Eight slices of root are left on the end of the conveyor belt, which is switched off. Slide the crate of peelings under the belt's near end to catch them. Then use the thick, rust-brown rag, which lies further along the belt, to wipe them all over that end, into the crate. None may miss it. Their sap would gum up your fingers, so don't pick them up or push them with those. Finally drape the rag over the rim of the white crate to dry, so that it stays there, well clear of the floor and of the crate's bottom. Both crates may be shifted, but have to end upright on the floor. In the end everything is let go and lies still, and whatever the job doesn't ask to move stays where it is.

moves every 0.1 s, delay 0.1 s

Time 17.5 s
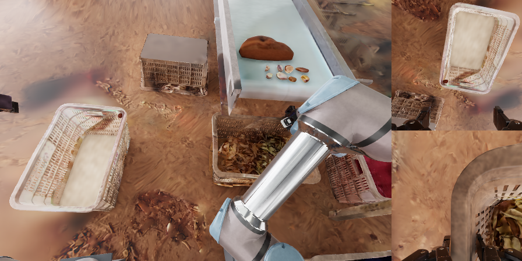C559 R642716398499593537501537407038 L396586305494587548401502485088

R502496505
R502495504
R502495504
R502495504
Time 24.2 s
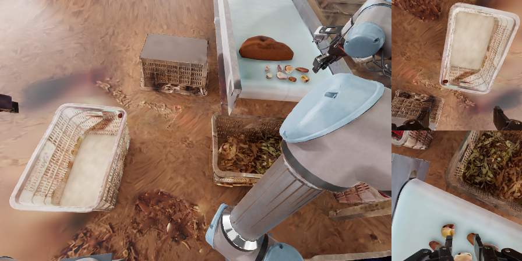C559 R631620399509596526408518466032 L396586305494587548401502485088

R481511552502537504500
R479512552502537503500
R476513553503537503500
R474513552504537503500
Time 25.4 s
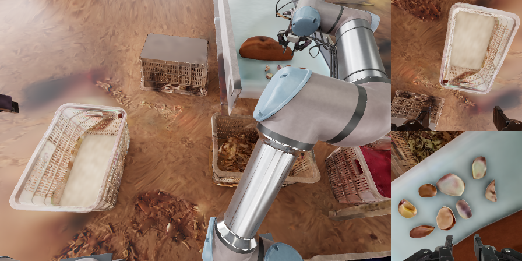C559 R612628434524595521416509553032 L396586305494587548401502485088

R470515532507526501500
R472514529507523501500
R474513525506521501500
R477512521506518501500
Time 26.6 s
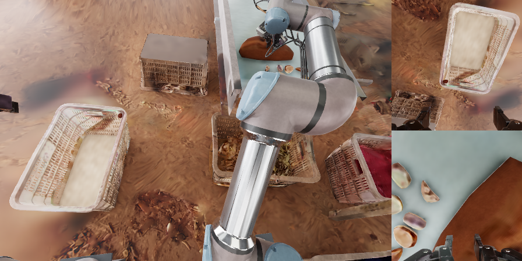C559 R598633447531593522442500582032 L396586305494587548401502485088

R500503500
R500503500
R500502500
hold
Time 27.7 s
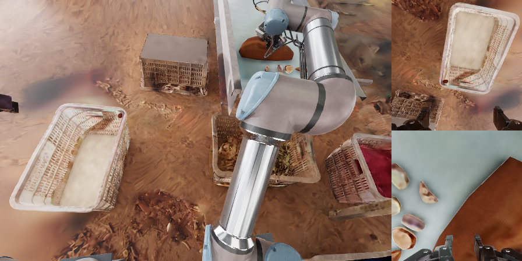C559 R598634448531593522443500582032 L396586305494587548401502485088

R504510504499501500500
R504510504
R504510504
R504508503
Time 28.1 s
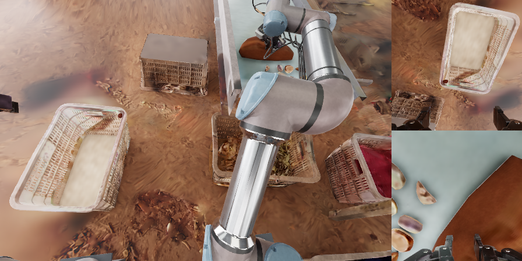C559 R598636448531593521443501582032 L396586305494587548401502485088

R504507503
R504506503
R504506503
R504505503
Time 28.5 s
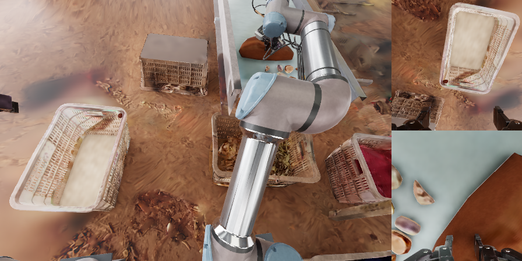C559 R599638449531593520443501582032 L396586305494587548401502485088

R503505503
R503504502
R503504502
R503504502
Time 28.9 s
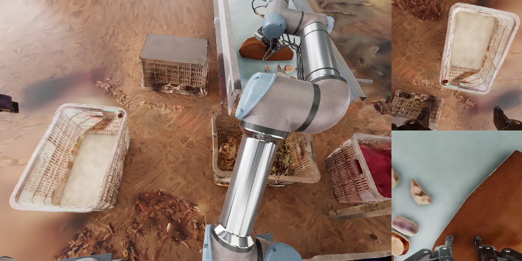C559 R599640450531593520443501582032 L396586305494587548401502485088

R503504502
R503504502
R503504502
R503504502
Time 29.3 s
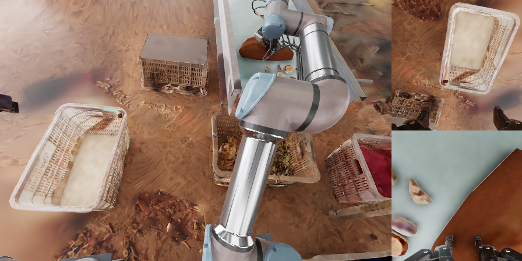C559 R599640450531593521443501582032 L396586305494587548401502485088

R503505501
R503505501
R503506501
R503506501
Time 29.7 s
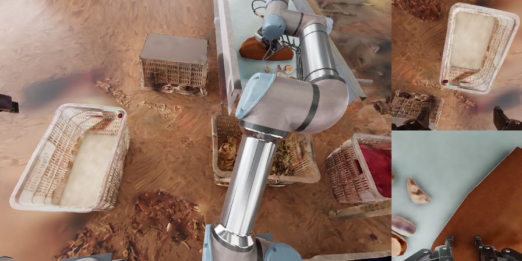C559 R600641451531593521443501582032 L396586305494587548401502485088

R503506501
R503505501500501501468
R503505500500501501468
R503504500500501501468
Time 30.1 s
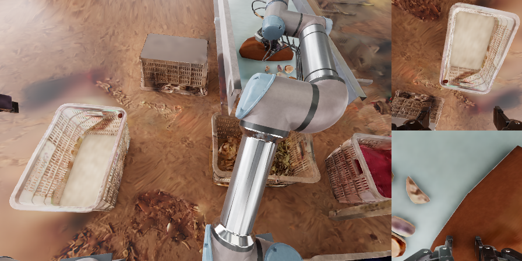C559 R600641451531593521443501582032 L396586305494587548401502485088

R502503500
R502503499499501500476
R502503499499501500491
R502503499499501500491
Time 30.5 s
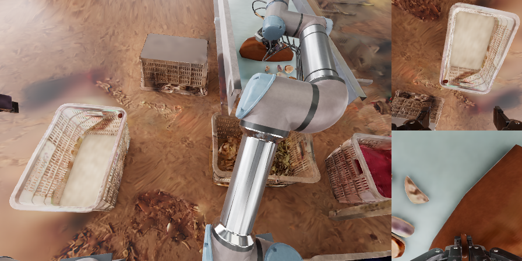C559 R600642451531593521444500583009 L396586305494587548401502485088

R502503499500500500491
R502503499
R502503499
R502502499
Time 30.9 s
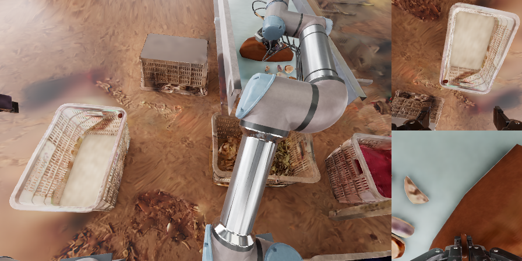C559 R600642451531593521444500583009 L396586305494587548401502485088

hold
hold
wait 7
R507499499
R513498499499501500491
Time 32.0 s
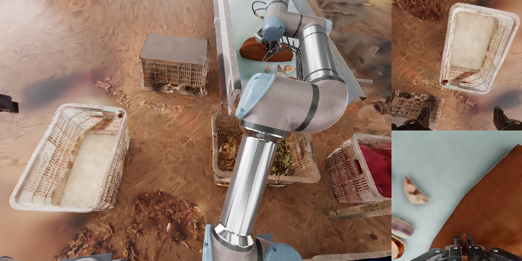C559 R600642451531593521443500582009 L396586305494587548401502485088

R519497499
R524496500
R521497500500502500491
R522497499
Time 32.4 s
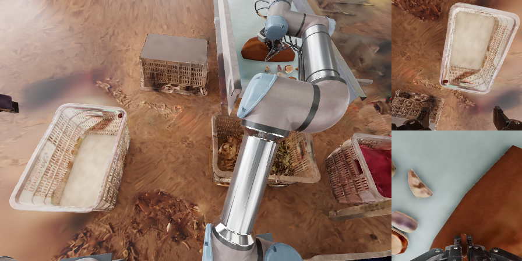C559 R603641451531593520444501583009 L396586305494587548401502485088

R523498498
R524499497
R525499496500502500491
R526499496
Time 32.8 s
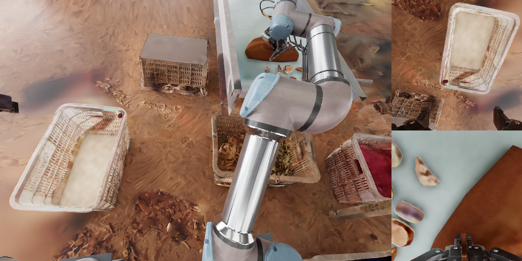C559 R608641451531593520445500583009 L396586305494587548401502485088

R526499495
R521499496
R518499492
R516499488
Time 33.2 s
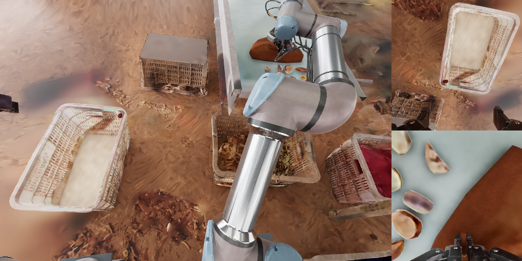C559 R614641450531593520446500584009 L396586305494587548401502485088

R515499484
R515498480501501500491
R514498479
R513498480
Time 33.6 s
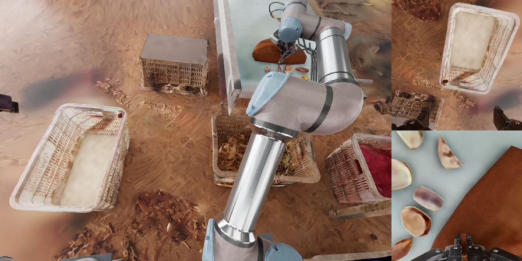C559 R617641447531593520446500584009 L396586305494587548401502485088

R510498479
R507498477
R505498476
R503498475
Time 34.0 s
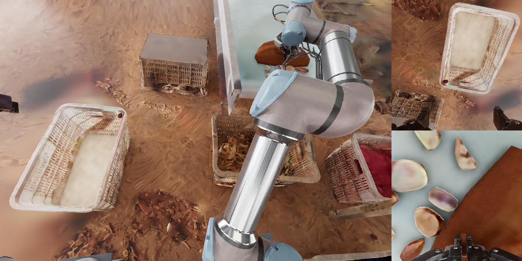C559 R620641442531593520446500584009 L396586305494587548401502485088

R502498475501501500491
R501498474
R501498474
R501498475
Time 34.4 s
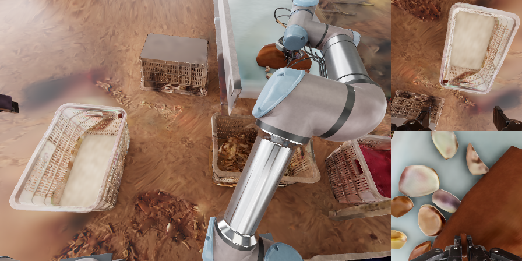C559 R620641436531593520447500585009 L396586305494587548401502485088

R500498475
R500498475
R500498474501500500491
R500498474
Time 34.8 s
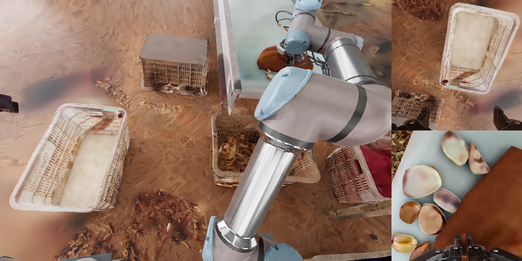C559 R620641431531593520447499585009 L396586305494587548401502485088

R500498474
R500498474502500500491
R500498474
R500498474
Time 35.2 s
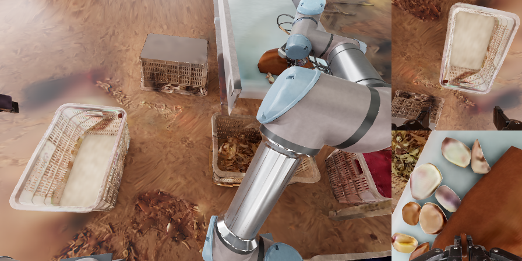C559 R620641425531593521447499585009 L396586305494587548401502485088

R500498475502500499491
R500498475503501499491
R500498475504501499491
R500499475504501500491
